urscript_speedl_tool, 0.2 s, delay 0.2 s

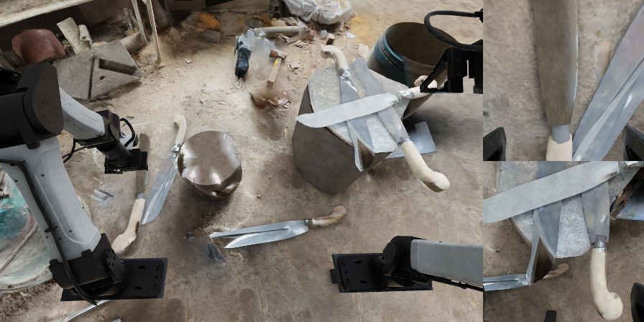R 384 266 307, -2 89 45, 100 1 2, 98. L -353 711 359, -2 100 8, 99 1 13, 82. Camera 820, 3 87 49, 100 -3 0

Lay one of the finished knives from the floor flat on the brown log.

speedl(in_tool([0.000, 0.000, 0.000, 0.00, 0.00, 0.00]), a=5) # right
rq_move(0) # right
speedl(in_tool([-0.001, -0.001, 0.003, 0.01, -0.01, 0.00]), a=5) # left
rq_move(43) # left
